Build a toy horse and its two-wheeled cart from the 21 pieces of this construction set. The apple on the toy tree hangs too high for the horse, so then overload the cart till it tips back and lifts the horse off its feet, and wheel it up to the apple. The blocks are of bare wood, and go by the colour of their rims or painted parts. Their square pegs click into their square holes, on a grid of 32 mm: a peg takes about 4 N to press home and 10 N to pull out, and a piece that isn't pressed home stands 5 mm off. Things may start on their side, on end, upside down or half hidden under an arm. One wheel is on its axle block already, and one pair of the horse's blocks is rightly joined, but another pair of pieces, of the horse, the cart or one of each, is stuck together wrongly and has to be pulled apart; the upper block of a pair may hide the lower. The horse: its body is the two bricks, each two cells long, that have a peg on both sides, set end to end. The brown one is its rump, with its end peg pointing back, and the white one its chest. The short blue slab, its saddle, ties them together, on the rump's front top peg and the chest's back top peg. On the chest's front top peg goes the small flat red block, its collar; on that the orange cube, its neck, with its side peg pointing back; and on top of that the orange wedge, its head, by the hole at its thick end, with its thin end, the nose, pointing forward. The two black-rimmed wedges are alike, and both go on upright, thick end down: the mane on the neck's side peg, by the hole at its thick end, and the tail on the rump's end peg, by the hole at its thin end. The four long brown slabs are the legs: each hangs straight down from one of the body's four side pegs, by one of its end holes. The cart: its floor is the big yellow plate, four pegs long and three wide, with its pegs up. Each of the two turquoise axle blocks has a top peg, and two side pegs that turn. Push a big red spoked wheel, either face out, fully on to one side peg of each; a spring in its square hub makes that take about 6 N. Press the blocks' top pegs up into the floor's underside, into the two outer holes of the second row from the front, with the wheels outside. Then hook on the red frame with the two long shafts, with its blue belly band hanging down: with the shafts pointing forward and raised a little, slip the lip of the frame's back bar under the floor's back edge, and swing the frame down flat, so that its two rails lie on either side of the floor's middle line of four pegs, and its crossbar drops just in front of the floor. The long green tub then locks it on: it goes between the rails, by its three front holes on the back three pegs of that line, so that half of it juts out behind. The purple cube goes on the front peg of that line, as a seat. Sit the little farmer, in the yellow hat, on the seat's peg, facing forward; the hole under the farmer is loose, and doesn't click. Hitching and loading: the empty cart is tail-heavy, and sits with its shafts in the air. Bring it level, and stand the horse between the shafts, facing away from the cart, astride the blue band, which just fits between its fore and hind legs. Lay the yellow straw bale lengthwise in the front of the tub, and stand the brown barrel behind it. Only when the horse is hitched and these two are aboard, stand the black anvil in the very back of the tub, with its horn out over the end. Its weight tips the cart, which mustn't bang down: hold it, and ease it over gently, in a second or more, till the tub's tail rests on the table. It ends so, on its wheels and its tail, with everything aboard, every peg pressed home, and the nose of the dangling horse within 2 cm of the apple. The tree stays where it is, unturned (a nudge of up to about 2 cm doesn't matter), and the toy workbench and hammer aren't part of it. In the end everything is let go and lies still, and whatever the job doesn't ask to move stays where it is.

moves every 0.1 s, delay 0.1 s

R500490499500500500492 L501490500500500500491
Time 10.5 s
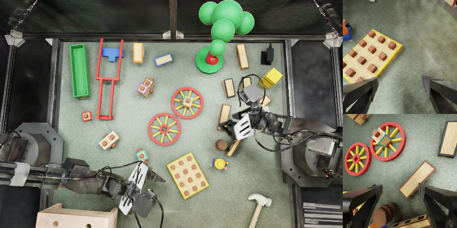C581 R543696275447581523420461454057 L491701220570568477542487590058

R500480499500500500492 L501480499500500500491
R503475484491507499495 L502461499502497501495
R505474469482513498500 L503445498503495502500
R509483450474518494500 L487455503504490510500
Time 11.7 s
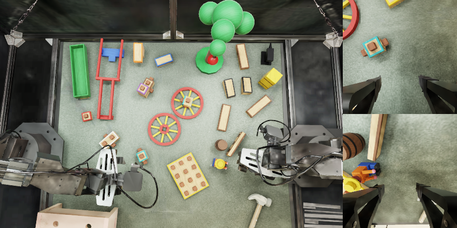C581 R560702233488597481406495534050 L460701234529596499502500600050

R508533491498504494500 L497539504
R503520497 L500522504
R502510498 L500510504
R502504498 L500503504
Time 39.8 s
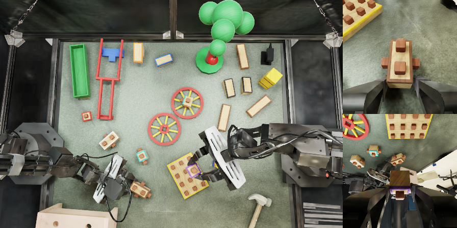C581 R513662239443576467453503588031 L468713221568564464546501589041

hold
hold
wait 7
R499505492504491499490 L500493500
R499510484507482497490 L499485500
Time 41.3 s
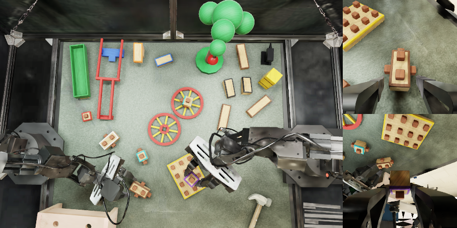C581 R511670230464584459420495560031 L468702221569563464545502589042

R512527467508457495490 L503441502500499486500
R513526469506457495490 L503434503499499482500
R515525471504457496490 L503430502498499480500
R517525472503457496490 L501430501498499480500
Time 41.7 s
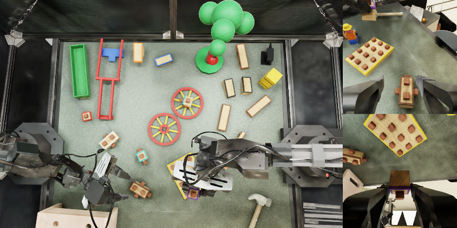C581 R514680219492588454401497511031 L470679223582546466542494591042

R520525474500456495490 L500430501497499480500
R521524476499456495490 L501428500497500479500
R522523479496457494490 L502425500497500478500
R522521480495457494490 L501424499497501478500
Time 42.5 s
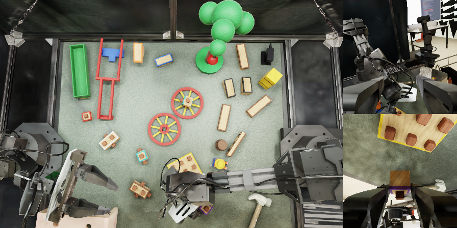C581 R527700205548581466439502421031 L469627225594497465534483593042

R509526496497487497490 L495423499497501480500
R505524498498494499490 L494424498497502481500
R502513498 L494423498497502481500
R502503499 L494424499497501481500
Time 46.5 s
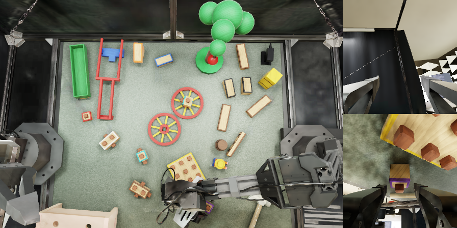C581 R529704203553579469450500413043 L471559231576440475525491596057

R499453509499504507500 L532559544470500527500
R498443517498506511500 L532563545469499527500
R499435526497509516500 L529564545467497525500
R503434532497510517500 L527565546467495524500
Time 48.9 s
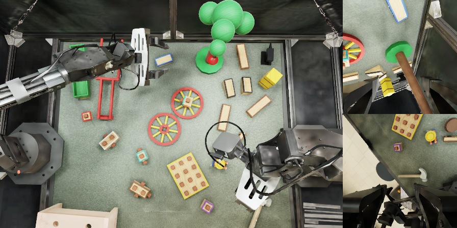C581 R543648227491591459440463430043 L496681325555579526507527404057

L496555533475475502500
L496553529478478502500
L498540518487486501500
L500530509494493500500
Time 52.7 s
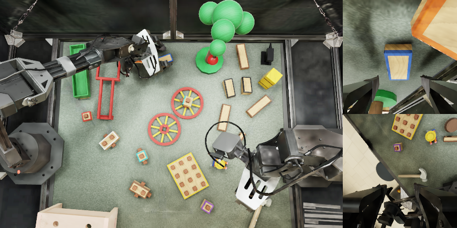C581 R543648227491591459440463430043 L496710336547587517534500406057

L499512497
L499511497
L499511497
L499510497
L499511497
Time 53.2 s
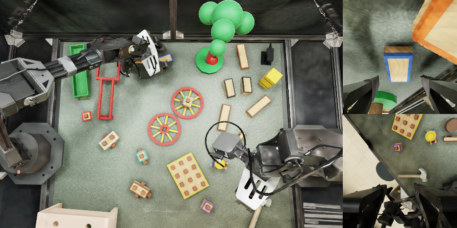C581 R543648227491591459440463430043 L496711336547587517534500406057

L499507498
L500504499
L500502499
hold
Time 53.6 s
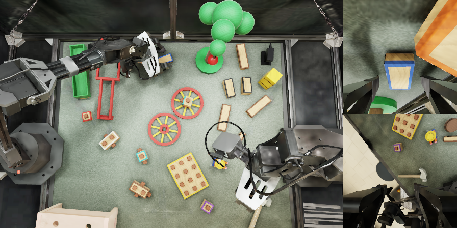C581 R543648227491591459440463430043 L495713335546587516534499406057

hold
L500500500500500500460
L500501500500500500460
L500500500500500500460
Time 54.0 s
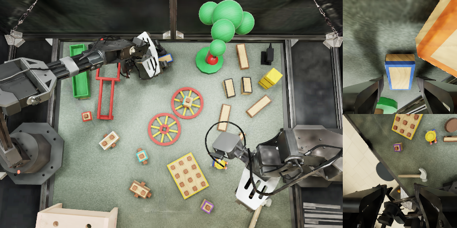C581 R543648227491591459440463430043 L495713335546587516534499406031

L500500500500500500470
L500500501500500500470
L500500501500500500470
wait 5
L500491500
L500482500
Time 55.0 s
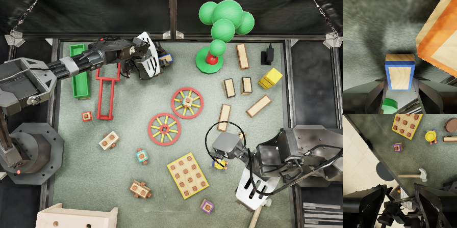C581 R543648227491591459440463430043 L495713335546587516534499406031

L501474492503507502490
L503466486507515502490
L505465474513527504490
L503472464516534506490
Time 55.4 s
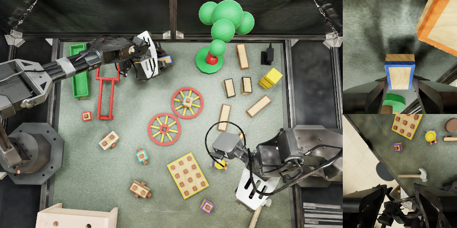C581 R543648227491591459440463430043 L496707330544589513517506402031

L500478459517538508490
L499481457517540508490
L495483459517540508490
L493484460517540508490
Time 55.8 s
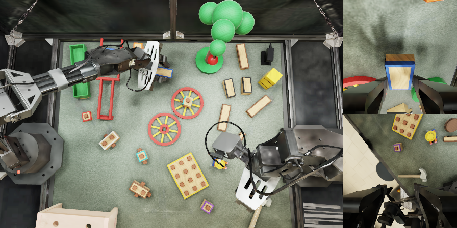C581 R543648227491591459440463430043 L496703317541591511473523407031

L491486461517540508490
L491486462517540507490
L488488464517540507490
L487489465517540507490
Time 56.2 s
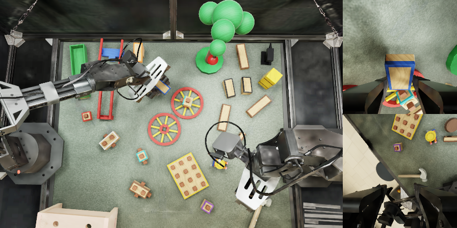C581 R543648227491591459440463430043 L492700301536593510425535443031

L485489466517540507490
L484490467516541507490
L483491470516541507490
L482491471516541507490
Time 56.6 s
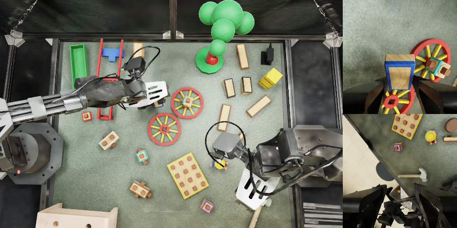C581 R543648227491591459440463430043 L488698290533594510407534488031

L481491473516541507490
L481491474515541506490
L480492476515541506490
L480493477515541507490
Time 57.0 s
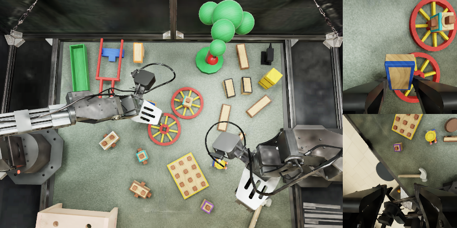C581 R543648227491591459440463430043 L480696279530595512415521549031

L480493479515541507490
L479494480515541507490
L479494483515541506490
L479495483515541506490
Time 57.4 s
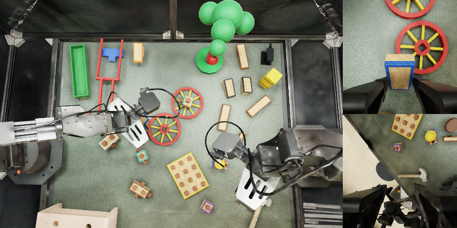C581 R543648227491591459440463430043 L474695272529595513445505584031

L479495485515540507490
L479496485515540507490
L479496487515541508490
L479496488515541508490
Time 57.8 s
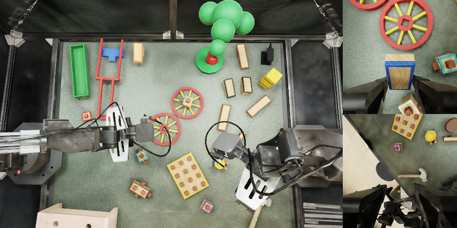C581 R543648227491591459440463430043 L466693266528595517501482598031

L480496489515540507490
L481497490514540507490
L481498492515540508490
L481498492515539509490
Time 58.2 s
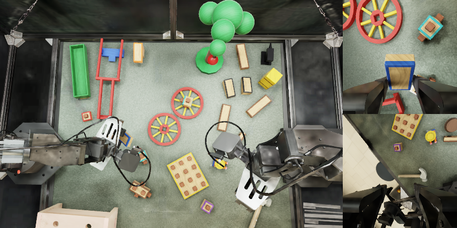C581 R543648227491591459440463430043 L459692262528594520551468579031

L481499493515539509490
L481500494515540509490
L481501495516540509490
L482501495516539509490
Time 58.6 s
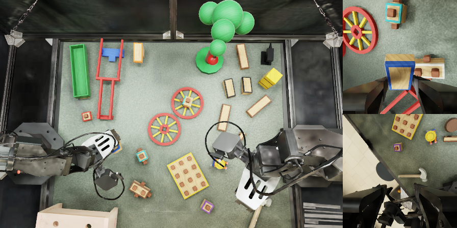C581 R543648227491591459440463430043 L452691260530593523586463536031

L483502496516539509490
L483503497516539510490
L483504498517538510490
L484505498517538510490
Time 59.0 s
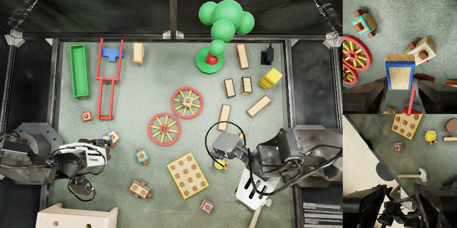C581 R543648227491591459440463430043 L447691259533591527594471483031

L484506498518538511490
L485507499518538511490
L486512499517534510490
L488516500515530509490
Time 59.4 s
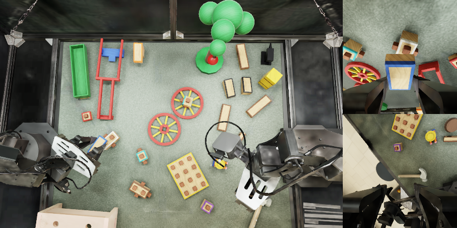C581 R543648227491591459440463430043 L443692258536588531577490437031

L492523501509518506490
L495529502504508503490
L497523502501502502490
L496514502
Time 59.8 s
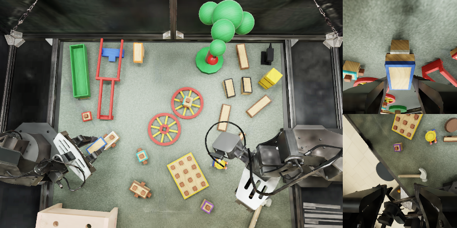C581 R543648227491591459440463430043 L442699257539587530565497424031

L496507503
L496506503
L496506504
L496506504
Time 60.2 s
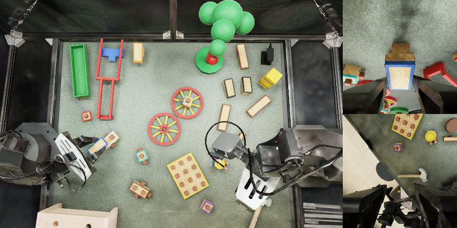C581 R543648227491591459440463430043 L442699257539587530565498424031

L496504503
L498502502
hold
hold
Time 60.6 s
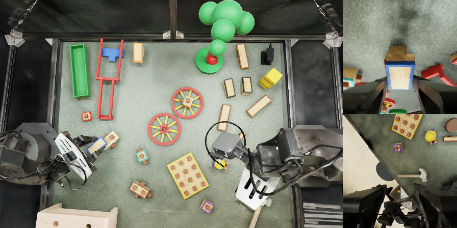C581 R543648227491591459440463430043 L441700258537587531566499425031

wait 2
L502500500
L505499499501499500490
L505501498
L506501498
L506501497
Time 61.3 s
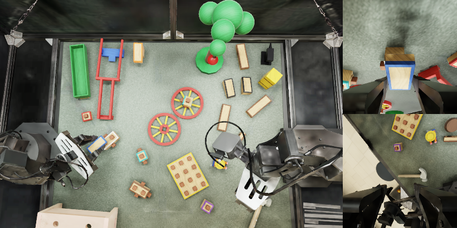C581 R543648227491591459440463430043 L441702259535588533568501426031

L506500496
L505500496
L504499497
L503499497
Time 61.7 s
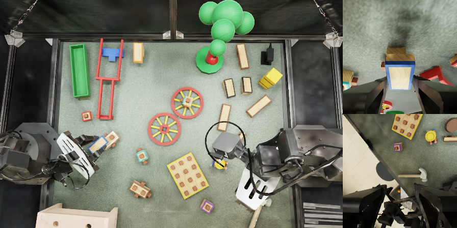C581 R543648227491591459440463430043 L441702259536587533567501426031

L503498497
L503498497
L503498497
L503498497
L502499498
L502498498
L502498498
L501499499
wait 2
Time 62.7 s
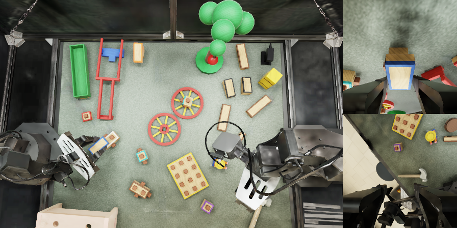C581 R543648227491591459440463430043 L442702258536587532567500425031

hold
L501497500
L501494499
L501494498499501500490
L500498499
L500502500
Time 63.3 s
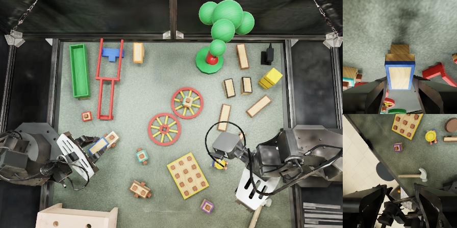C581 R543648227491591459440463430043 L442700257537587532566499425031

L500505500
L499506501
L498505501
L497504502
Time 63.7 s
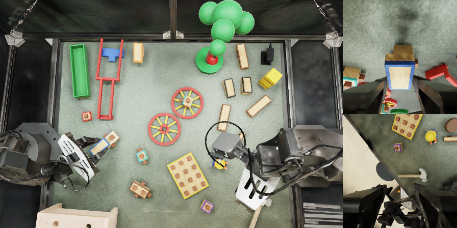C581 R543648227491591459440463430043 L443701257538587531565498424031

L496504503
L496503502
L497503502
L496504502
L496503502
L498502502
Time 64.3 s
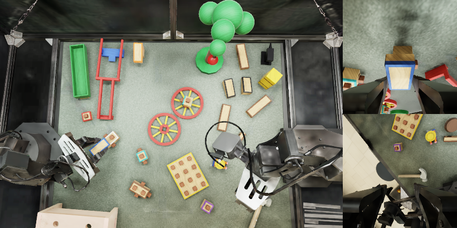C581 R543648227491591459440463430043 L443701257537587531565499424031

hold
hold
hold
hold
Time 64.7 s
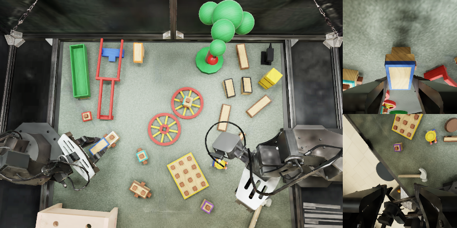C581 R543648227491591459440463430043 L442702257537588531566499425031

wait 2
L499497501
L499494501
L499494501
L501497500
L501501499
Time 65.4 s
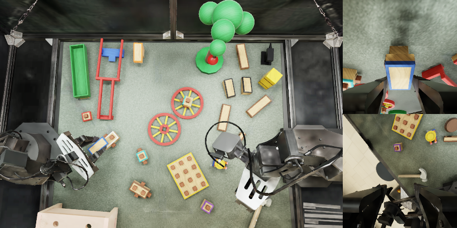C581 R543648227491591459440463430043 L442701258537588532566499425031

L502502499
L501503500
L500503500
hold
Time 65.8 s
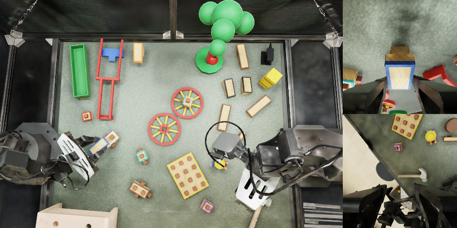C581 R543648227491591459440463430043 L442702258537588531566499425031

hold
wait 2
L500501500
L500503500
L500503500
